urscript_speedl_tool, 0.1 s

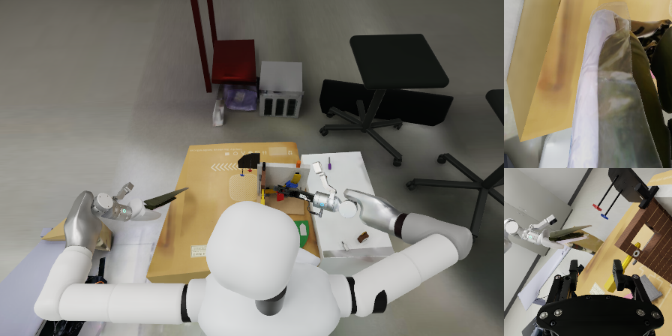R 90 1004 593, -91 14 40, 36 77 54, 41. L -406 1137 527, 47 86 21, 83 -51 23, 70. Camera 1250, -1 83 56, 100 1 0

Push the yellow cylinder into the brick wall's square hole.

speedl(in_tool([-0.063, 0.002, -0.002, 0.10, 0.31, 0.37]), a=5) # right
rq_move(102) # right
speedl(in_tool([0.000, 0.000, 0.000, 0.00, 0.00, 0.00]), a=5) # left
rq_move(0) # left
